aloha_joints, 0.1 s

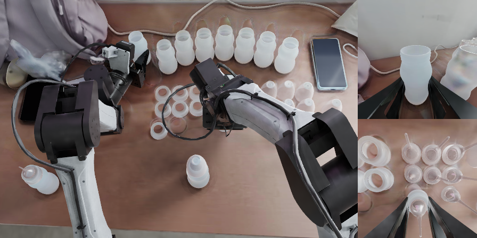R joints 35 120 82 -39 8 32, 373 -1 22, 26 1 -96, 3 -100 0, 37. L joints 9 138 61 69 28 4, 557 236 52, 94 -33 -12, -33 -94 -1, 45. Camera 3 9 839, 41 12 -91, 7 -99 -10
[0.153, 2.416, 1.072, 1.205, 0.490, 0.071, 0.46, 0.606, 2.098, 1.434, -0.679, 0.143, 0.558, 0.38]

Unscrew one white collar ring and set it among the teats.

[0.156, 2.399, 1.059, 1.194, 0.493, 0.076, 0.65, 0.605, 2.097, 1.440, -0.693, 0.135, 0.559, 0.53]
